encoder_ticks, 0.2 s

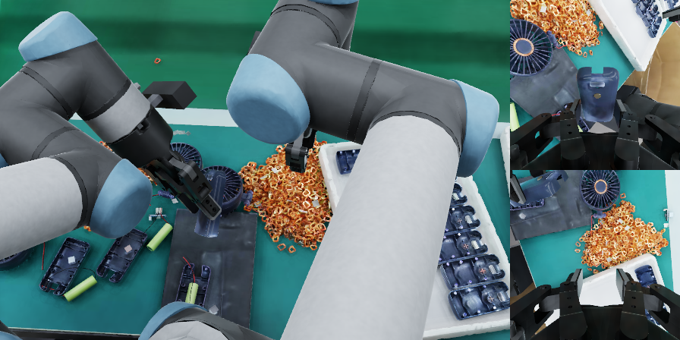R joints -200 -114 129 -104 -90 -98, 331 -157 211, 0 0 -100, 98 -20 0, 40. L joints -214 -104 140 -132 -128 1, 266 -19 161, -28 -55 -79, -51 -61 61, 41. Camera -114 -116 838, 54 3 -84, 5 -100 0
-226,746,3512,861,1023,932,40,-386,865,3646,547,596,2063,41

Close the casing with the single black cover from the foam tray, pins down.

-226,746,3512,861,1023,932,40,-489,921,3635,658,661,1842,1
